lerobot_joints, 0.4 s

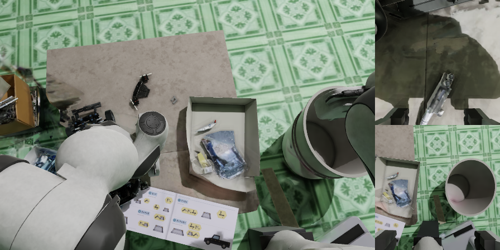R joints -3 -45 -4 -143 -4 99 40, 317 -357 439, 1 -2 -100, 1 -100 2, 78. L joints -45 23 14 -147 5 165 -86, 368 110 24, -1 14 -99, 100 6 0, 54. Camera 150 -1 989, 29 -2 -96, -8 -100 0
{"right_j1.pos": -2.7, "right_j2.pos": -44.6, "right_j3.pos": -3.8, "right_j4.pos": -143.3, "right_j5.pos": -3.6, "right_j6.pos": 99.3, "right_j7.pos": 39.5, "right_grip.pos": 100, "left_j1.pos": -44.8, "left_j2.pos": 23.1, "left_j3.pos": 13.6, "left_j4.pos": -146.9, "left_j5.pos": 5.2, "left_j6.pos": 164.5, "left_j7.pos": -85.5, "left_grip.pos": 70}

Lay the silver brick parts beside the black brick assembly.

{"right_j1.pos": -2.7, "right_j2.pos": -44.6, "right_j3.pos": -3.8, "right_j4.pos": -143.3, "right_j5.pos": -3.6, "right_j6.pos": 99.3, "right_j7.pos": 39.5, "right_grip.pos": 100, "left_j1.pos": -44.4, "left_j2.pos": 24.7, "left_j3.pos": 13.1, "left_j4.pos": -146.4, "left_j5.pos": 4.8, "left_j6.pos": 165.6, "left_j7.pos": -85.2, "left_grip.pos": 69}
